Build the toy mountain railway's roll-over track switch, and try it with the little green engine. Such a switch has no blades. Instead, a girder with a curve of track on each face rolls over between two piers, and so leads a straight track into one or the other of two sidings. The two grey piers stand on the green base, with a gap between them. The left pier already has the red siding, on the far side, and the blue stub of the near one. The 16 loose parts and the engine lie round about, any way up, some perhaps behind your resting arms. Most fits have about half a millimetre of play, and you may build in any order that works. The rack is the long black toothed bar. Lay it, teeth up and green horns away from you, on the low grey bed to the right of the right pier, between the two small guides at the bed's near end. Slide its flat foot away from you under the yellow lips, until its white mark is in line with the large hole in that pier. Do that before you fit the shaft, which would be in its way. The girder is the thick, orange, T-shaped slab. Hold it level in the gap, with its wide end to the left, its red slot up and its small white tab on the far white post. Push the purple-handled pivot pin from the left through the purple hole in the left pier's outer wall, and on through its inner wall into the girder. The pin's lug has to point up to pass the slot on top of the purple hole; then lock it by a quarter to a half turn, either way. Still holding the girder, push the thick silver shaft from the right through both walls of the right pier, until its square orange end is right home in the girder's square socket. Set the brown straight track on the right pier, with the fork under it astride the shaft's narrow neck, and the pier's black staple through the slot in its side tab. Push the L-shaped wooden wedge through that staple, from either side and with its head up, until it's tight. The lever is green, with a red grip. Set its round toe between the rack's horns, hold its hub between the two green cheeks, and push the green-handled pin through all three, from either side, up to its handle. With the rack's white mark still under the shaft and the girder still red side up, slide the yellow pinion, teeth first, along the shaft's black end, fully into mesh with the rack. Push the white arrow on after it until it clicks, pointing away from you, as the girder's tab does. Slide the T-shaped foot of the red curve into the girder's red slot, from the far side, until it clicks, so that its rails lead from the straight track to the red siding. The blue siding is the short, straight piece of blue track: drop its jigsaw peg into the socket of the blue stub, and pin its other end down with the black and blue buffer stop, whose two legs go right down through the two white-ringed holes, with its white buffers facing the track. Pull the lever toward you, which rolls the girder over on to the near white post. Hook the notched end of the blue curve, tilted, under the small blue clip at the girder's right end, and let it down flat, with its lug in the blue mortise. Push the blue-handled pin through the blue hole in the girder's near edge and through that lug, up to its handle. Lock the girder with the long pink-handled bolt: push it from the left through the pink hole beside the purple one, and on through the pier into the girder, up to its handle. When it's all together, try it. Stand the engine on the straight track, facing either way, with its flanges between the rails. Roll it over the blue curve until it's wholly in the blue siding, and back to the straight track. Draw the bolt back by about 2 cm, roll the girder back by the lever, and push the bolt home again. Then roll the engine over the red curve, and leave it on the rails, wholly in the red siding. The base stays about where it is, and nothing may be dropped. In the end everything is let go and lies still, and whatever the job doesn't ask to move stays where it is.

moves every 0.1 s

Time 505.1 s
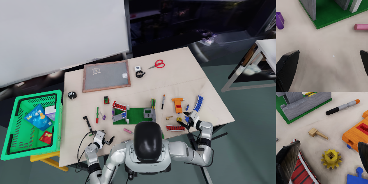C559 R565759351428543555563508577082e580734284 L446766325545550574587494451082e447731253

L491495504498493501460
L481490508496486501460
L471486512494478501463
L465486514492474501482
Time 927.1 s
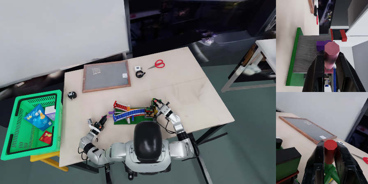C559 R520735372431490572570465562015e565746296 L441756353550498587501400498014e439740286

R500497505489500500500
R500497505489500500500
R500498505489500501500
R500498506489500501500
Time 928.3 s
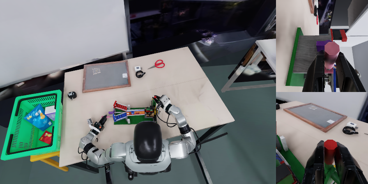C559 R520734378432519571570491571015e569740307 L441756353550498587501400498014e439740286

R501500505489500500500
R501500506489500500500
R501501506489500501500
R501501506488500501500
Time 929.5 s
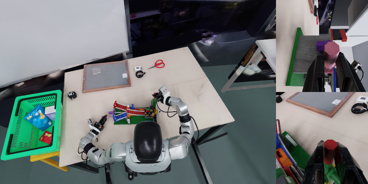C559 R520735383431544558570517569015e566730321 L441756353550498587501400498014e439740286

R501502505489501500500
R501502505488501500500
R501502505488500500500
R501502505488500501500
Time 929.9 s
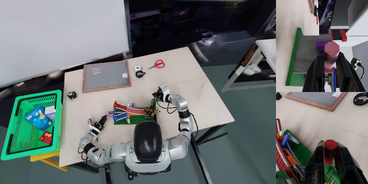C559 R519736385432552552570526566015e564726325 L441756353550498587501400498014e439740286

R501502505488500501500
R502502505489501501500
R501502504491501500500
R501501503492501500500
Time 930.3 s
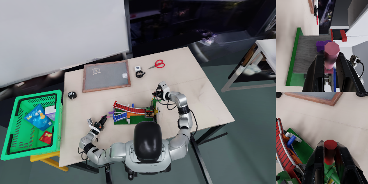C559 R520737386432556546570533563015e563722328 L441756353550498587501400498014e439740286

R501500503493501500500
R501500503494500500500
R501500503494500500500
R501500503494500500500
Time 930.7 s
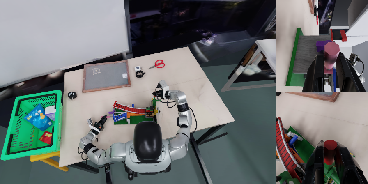C559 R519738386432560542570537561015e562719330 L441756353550498587501400498014e439740286

R502501503494501500500
R501500503495501500500
R501500502496501500500
R501499502496501500500e501489503
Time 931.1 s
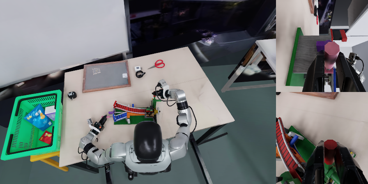C559 R520738387432562539570540559015e561716331 L441756353550498587501400498014e439740286

R501499502496501500500e501489502
R500500501496501501500
hold
R501498501
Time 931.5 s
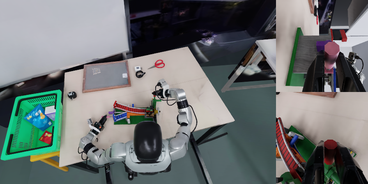C559 R520739387432563537570542557015e561714332 L441756353550498587501400498014e439740286

R501498501
R501498501
R501498500
R501498500
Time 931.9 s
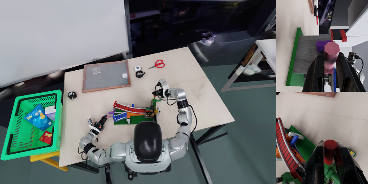C559 R520739387432563537571543557015e561714332 L441756353550498587501400498014e439740286

R500498500
hold
hold
hold
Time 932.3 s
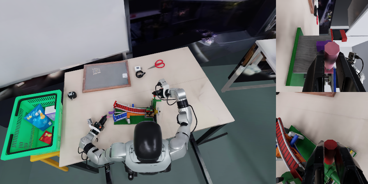C559 R520739387432564537571543556015e561714332 L441756353550498587501400498014e439740286

hold
L502500500
L504500500
L506500500
L508500500
L510500500
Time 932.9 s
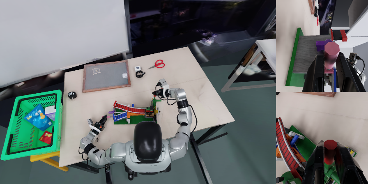C559 R520739387432564537571543556015e561714332 L442756354549499587502400498014e440741285

L511500500
L511500499
L512500499499503499490
L514500499499504499490
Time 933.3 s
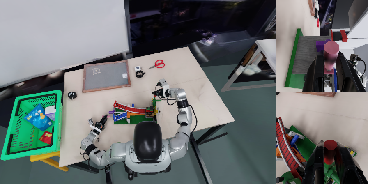C559 R520739387432564537571543556015e561714332 L442756354547499588503400498014e441743284

L515500498499504498490
L514500498500504498490
L512500497500504498490
L510500497500504498490
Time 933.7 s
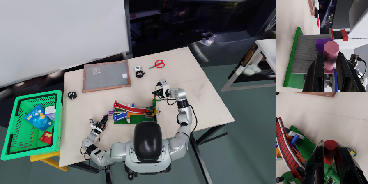C559 R520739387432564537571543556015e561714332 L444756354547499588503400498014e442743284

L510500497500504498490
L510500497500504498490
L510500497500504498490
L509501497499504498490
L508500498499503498490
L506501498499503499490
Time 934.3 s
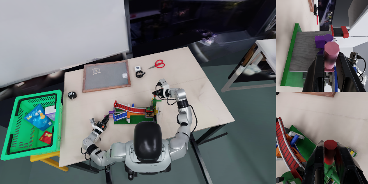C559 R520739387432564537571543556015e561714332 L445756354549499587502400497014e442744284

L502500498e497497497
hold
hold
hold
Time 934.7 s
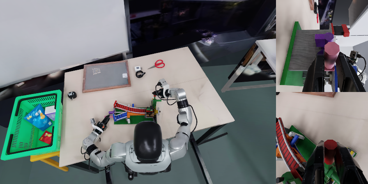C559 R520739387432564537571543556015e561714332 L446756354550499587502400498014e442743284

hold
R500500500500499500515 L499500500500499500517
R500500500500500500515 L499500500500499500517
R502502501500500499509 L498500501500499500512
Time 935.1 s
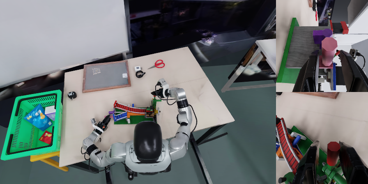C559 R519738387431562536569543558028e561713332 L447755353552498586500400498028e442743283

R504503501 L495502502
R503503500 L496502502
R504502501 L497501501
R503501501
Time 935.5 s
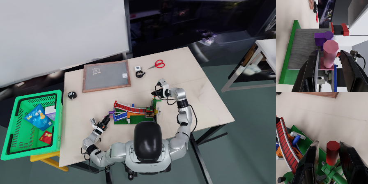C559 R519738387431563536570543557029e561713332 L447756354550499586501400498029e442743283

R502501501
hold
hold
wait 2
R507494497 L495501493
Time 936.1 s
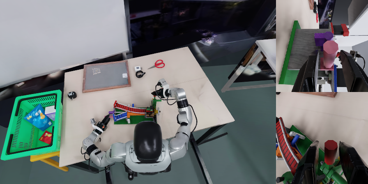C559 R520738387432563537570543557029e561713332 L446755353550498587501400498029e441743283

R514490493500501499500 L490501486
R513486488502499501500 L488499482500500503500
R507484485504496504500 L489497481501501504500
R504484483508494506509 L489488481503503508500
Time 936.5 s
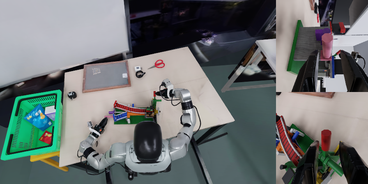C559 R526734385432562539570541558031e567714329 L442755347550500586504400497029e439740279

R501483482510492508509 L489482481504505512500
R497482478516488510505 L488472480506508519500
R495481475520484512500 L487465480507511524500
R491487470525478512500 L490461484508512529500
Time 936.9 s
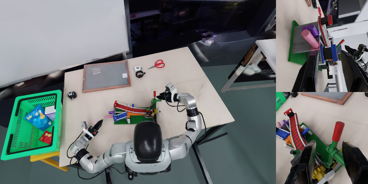C559 R527731378422550539560539570038e573718322 L438747341557506582523403491029e434732275

R489491469528473512500 L493460489508512532500
R489503471527471508500 L497465495507512533500
R489512474525471505500 L498470499506512534500
R490521477521474502500 L499480502506509531500
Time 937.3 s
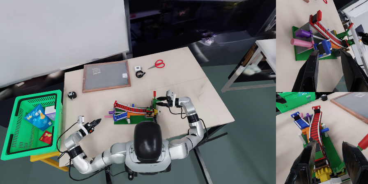C559 R523732366406528518524516596038e576725315 L437734338565527571559423476029e428720273

R492528480518476501500 L499488502505507528500
R495527484513481499500 L499494502504505522500
R497525487509486499500 L498498502502503518500
R499515492505492499500 L497499502502501510500
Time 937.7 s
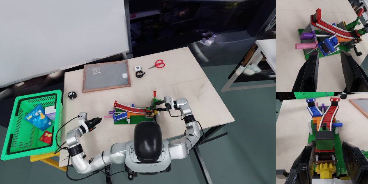C559 R520740361404527501501500600038e573729315 L438732339562539567573439468029e427716273

R500507496502497500500e501499500 L496500501501499505500
R501504498e503497499 L495500501501499503500
L495500500
L495500500
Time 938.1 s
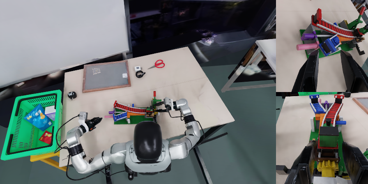C559 R520742360404528499499499600038e573729315 L438732339562541567574442467029e427716273

L496500500
L497499500
L497499500
L498500500
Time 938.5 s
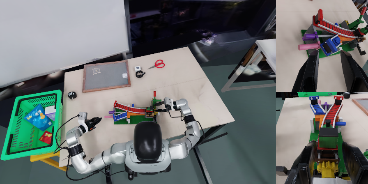C559 R520741360404527500499499600038e573729315 L437732339561541568575443467029e427716273

hold
hold
hold
R495501500
R490503500
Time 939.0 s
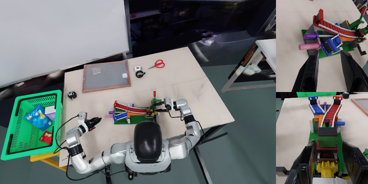C559 R520741360404527500500499600038e573729315 L437732339561541568575443468029e427716273

R487504498500500500500
R490503497
R492502497
R491503498
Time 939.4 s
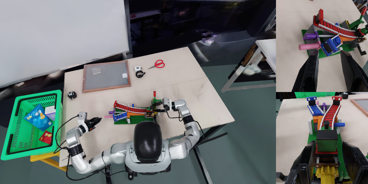C559 R517742361404526502502500600038e572730315 L437732339561541568575443468029e427716273

R489503497
R490503498
R492502498
R493502498
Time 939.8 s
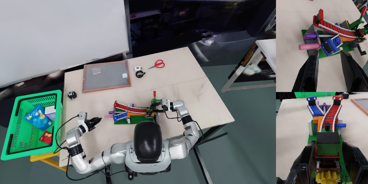C559 R515743360404526502502500600038e571731316 L437732339561541568575443468029e427716273

R493501498
R494500498e502497501
R495499498e502496501
R496498498
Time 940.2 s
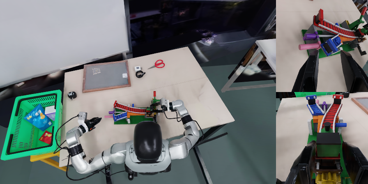C559 R514744360404527501501500600038e572730316 L437732339561541568575443468029e427716273

R497498498
R498498499501499500461
R498498499501499500461
R498499499500500500473
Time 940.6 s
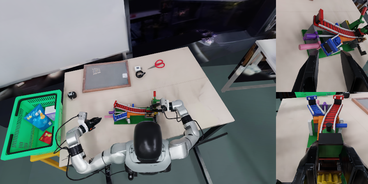C559 R514744360404527501501500600028e571730316 L437732339561541568575443468029e427716273

R498499499500500500473
R499499499500500500473
hold
hold
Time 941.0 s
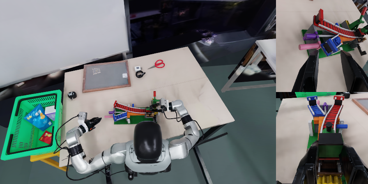C559 R514743360404527501501500600028e571730316 L437732339561541568575443468029e427716273

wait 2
R489502501
R477504501499499499490
R467504500499502499490
R465503500500505498490
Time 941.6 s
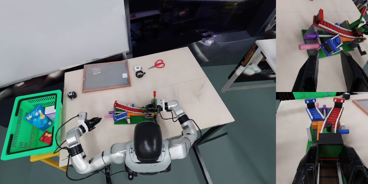C559 R506744360404527503503501600028e568732318 L437732339561541568575443468029e427716273

R464502500501508498490
R464503501500510499490
R464503502500511499490
R465503504500511499490
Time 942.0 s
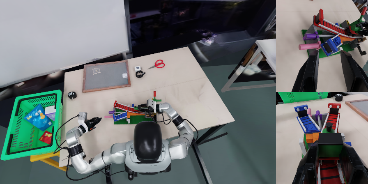C559 R493744361405527514515501599028e564735318 L437732339561541568575443468029e427716273

R465503505501511498490
R466503507501511498490
R466503508501511498490
R467503509501512498490
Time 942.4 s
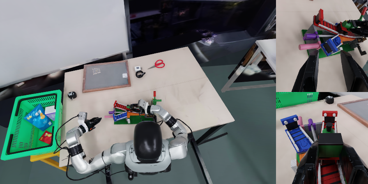C559 R480744364408527527528501596028e556737320 L437732339561541568575443468029e427716273

R479503506501508498490
R482504507500504498490
R481503508
R480504509
